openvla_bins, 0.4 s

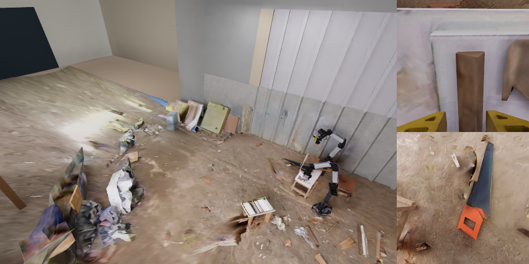R 1761 145 2875, -42 62 67, 40 -53 75, 94. L 1479 647 2625, 0 82 58, -72 -40 57, 26. Camera 2089, 0 -81 -58

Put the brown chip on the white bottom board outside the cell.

128 128 128 128 128 128 255 118 118 98 128 140 142 144
